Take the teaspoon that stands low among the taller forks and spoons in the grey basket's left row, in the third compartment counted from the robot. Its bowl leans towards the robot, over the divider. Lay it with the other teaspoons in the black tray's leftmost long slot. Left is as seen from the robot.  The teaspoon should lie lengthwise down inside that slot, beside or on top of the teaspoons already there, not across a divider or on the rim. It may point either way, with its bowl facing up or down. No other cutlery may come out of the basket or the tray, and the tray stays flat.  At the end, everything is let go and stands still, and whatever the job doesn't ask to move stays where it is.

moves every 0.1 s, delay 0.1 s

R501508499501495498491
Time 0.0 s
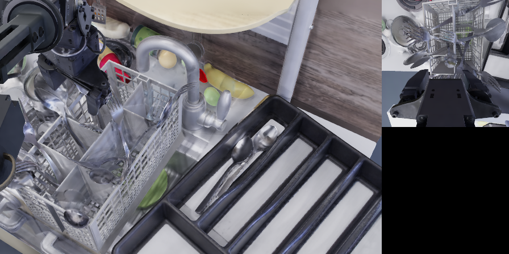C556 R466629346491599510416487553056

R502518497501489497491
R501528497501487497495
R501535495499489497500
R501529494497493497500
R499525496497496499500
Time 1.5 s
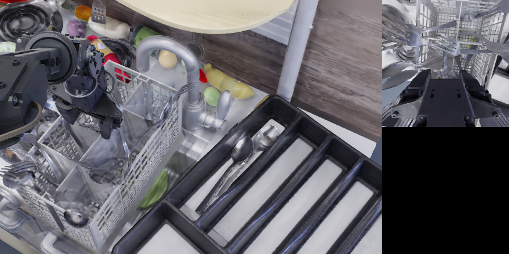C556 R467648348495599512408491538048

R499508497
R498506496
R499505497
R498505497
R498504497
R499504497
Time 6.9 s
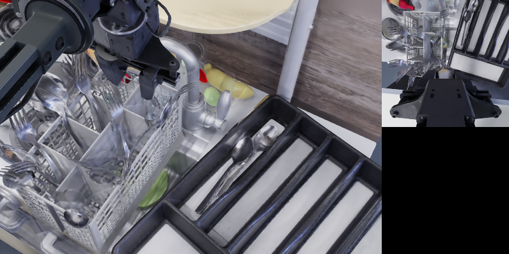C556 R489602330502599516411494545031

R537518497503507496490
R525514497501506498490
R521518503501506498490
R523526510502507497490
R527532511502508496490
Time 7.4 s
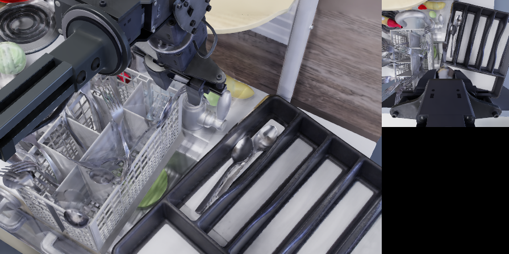C556 R502607332512597523415498552031

R523534514501509497490
R518535517501509497490
R516535518502507497490
R513536519502506497490
R512536520502506497490
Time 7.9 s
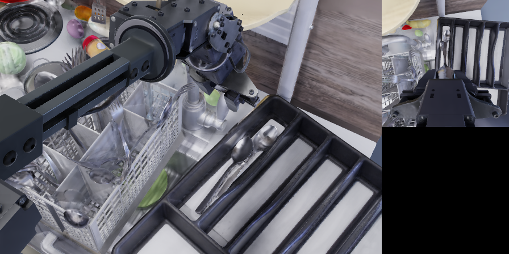C556 R513620340523594526424501565031

R510535519501505497490
R510536518501505498490
R509537519501503498490
R508533516501502498490
R505537511
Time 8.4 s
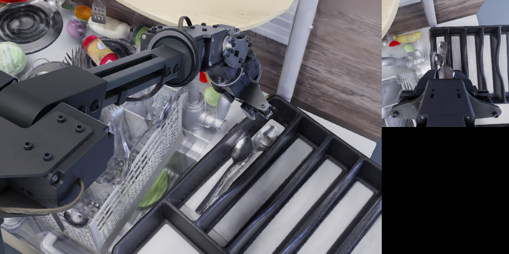C556 R520635347531592526431503572031

R503539509
R501530506
R498530501
R496531500500500501490
R491533494498499502490
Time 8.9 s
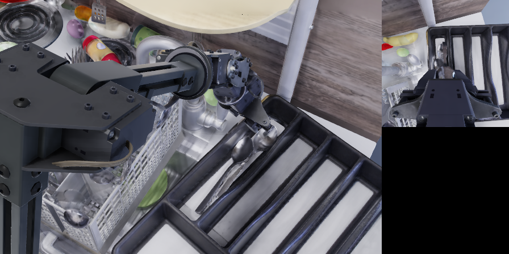C556 R522647350532591527432502573031

R487532489496499503490
R483528486496499504490
R482525485496499504490
R482524485495499504490
R483524486495499505490
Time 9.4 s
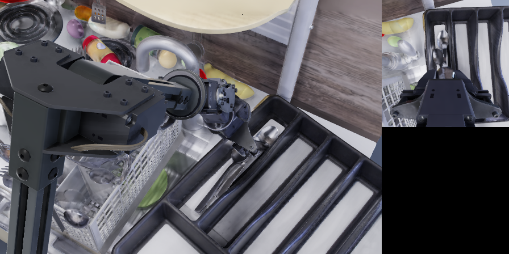C556 R518656346530592525431502573031

R485522487495499505490
R486524486494500505490
R486526485492500505490
R486528484492499506490
R486525486493499505490
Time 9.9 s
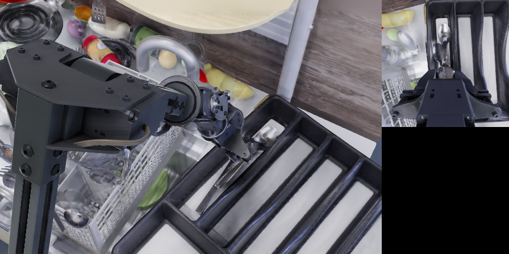C556 R515660345527593524431502572032

R487523486493500505490
R488523486493500505490
R489522488494500505490
R489521488494500505490
R490520489494500505490
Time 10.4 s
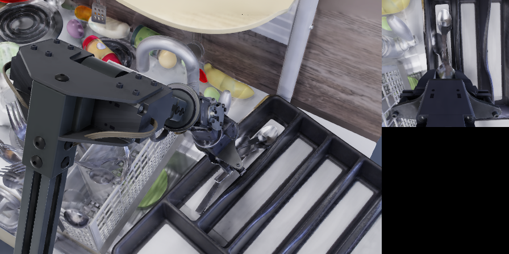C556 R513665343523595520430502572032

R491518490494500504490
R492515491495500503490
R494512492496500502490
R494510493497500502490
R494510493497499502490
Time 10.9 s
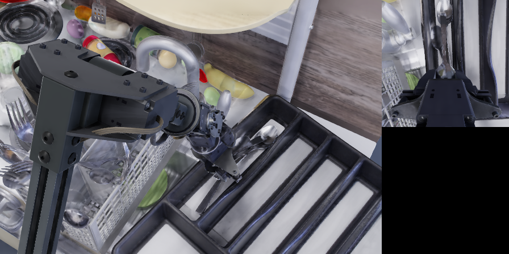C556 R512667342521596518430502571031

R494510493497500502490
R495508494497500502490
R497506495
R497504497
R498502498
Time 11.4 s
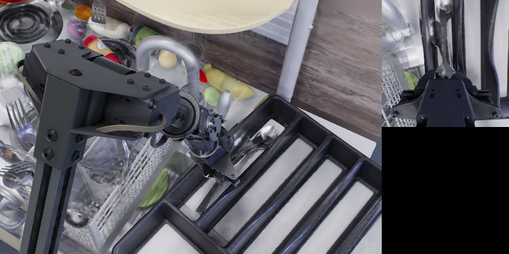C556 R511669341520597516430503571031

hold
hold
hold
R500500499500500500514
R500500499500500500509
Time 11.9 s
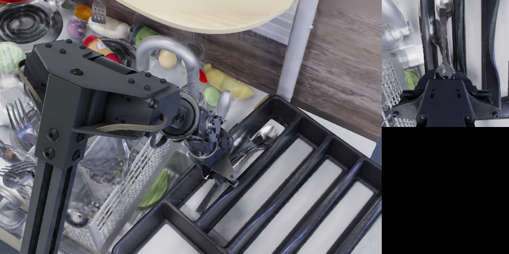C556 R511670341519597516430502571032

R500500499500500500507
R501497503
R501498503
R501499502
R500491502
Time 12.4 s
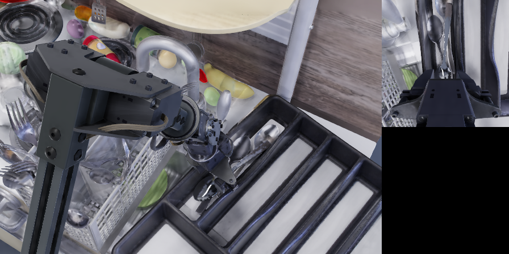C556 R510670340519597514430503572039

R500483502
R498469501
R496458502
R495450506503500498500
R492451505503500498500
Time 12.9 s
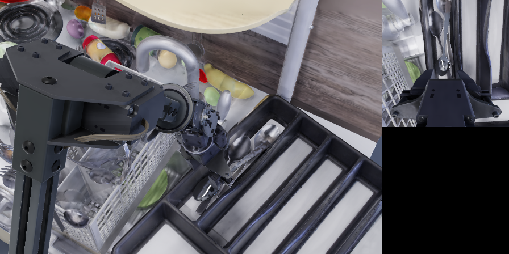C556 R508662338517598510430505571039

R491461504503500499500
R493470504503500499500
R497482503
R500490503
R501494502
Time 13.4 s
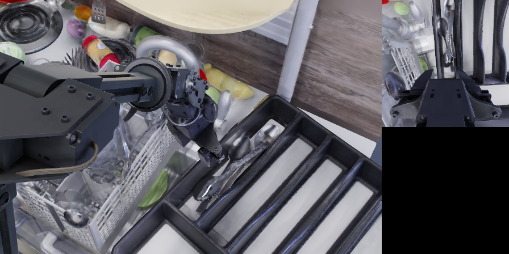C556 R504649339518598512430504571039

R502494502
R502494502
R502494502
R501496501
R501497501
hold
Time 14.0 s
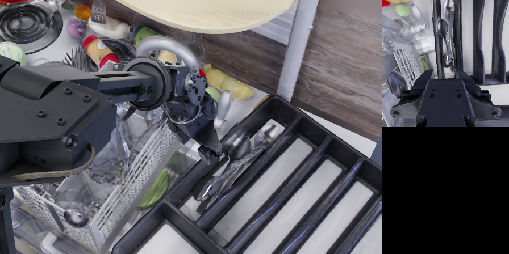C556 R504648339518598512430504571039

hold
hold
hold
hold
hold
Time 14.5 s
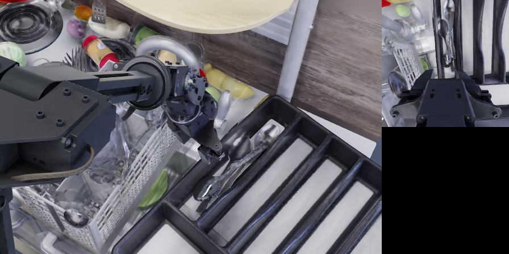C556 R504648339518598512430504571039

hold
hold
hold
hold
hold
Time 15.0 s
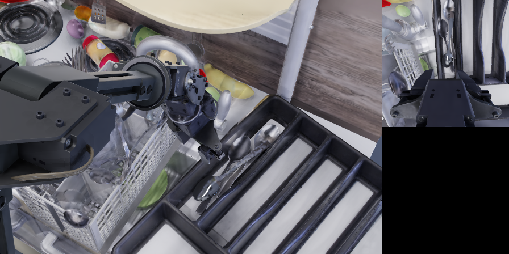C556 R504648339518598513430504571039

hold
hold
hold
hold
hold
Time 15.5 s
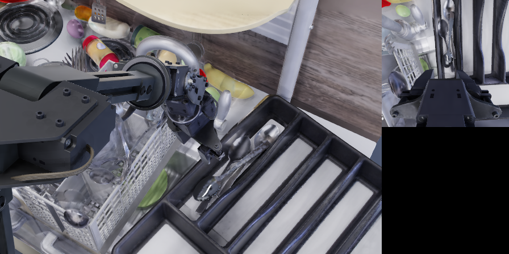C556 R504648339518598513430504571039

done
